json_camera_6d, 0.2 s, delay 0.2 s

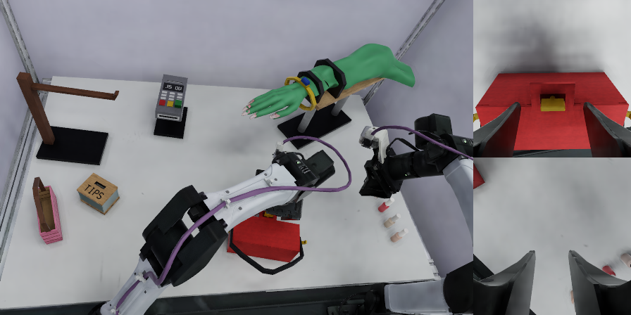R 321 68 859, -62 18 77, 54 -61 58, 35. L 83 134 867, -12 20 97, 98 19 8, 67. Camera 859, 18 -57 -80
{"right": {"position": [0.321, 0.068, 0.859], "rotation": [-0.572, -0.769, -0.284, 0.539, -0.614, 0.577], "gripper": 0.035}, "left": {"position": [0.083, 0.134, 0.867], "rotation": [0.164, -0.962, 0.218, 0.980, 0.185, 0.079], "gripper": 0.067}}

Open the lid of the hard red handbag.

{"right": {"position": [0.321, 0.068, 0.859], "rotation": [-0.572, -0.769, -0.284, 0.539, -0.614, 0.576], "gripper": 0.035}, "left": {"position": [0.083, 0.138, 0.885], "rotation": [0.167, -0.962, 0.215, 0.979, 0.187, 0.077], "gripper": 0.068}}
